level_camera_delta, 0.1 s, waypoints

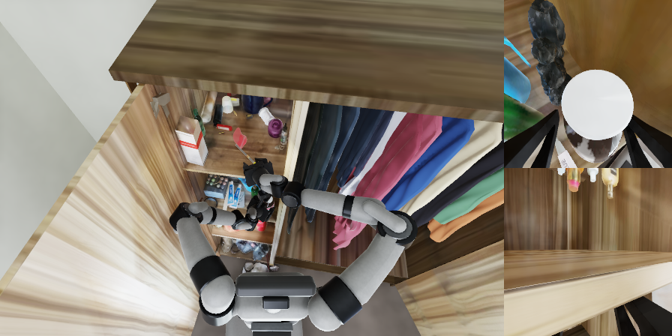R -18 848 561, -36 42 83, -92 0 -40, 44. L 56 1175 544, 55 59 59, 73 0 -68, 65. Camera 860, -1 84 54, 100 2 0

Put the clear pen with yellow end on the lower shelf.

R499501499499500500497 L500500500500501500501
